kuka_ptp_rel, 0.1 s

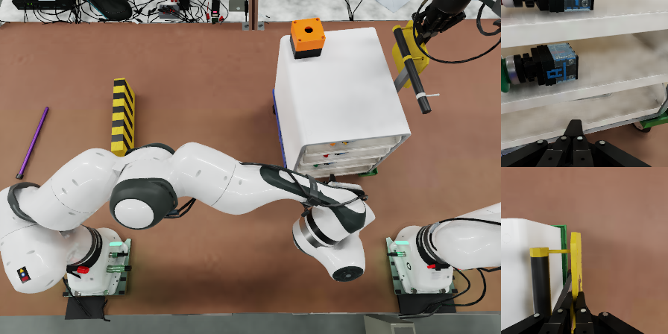R joints 18 -10 -7 -108 -1 98 6, 495 -433 417, 1 0 -100, 11 -99 0, 7. L joints -63 61 -45 -74 99 95 -120, 203 -235 136, 83 -13 -55, -15 -99 0, 0. Camera -98 20 1039, 36 0 -93, -1 -100 -1

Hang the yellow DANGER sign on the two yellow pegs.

R: PTP_REL {A1 0.04, A2 0.06, A3 0.29, A4 0.06, A5 -0.01, A6 -0.01, A7 0.37}
R: GRIP(0.2)
L: GRIP(0.3)
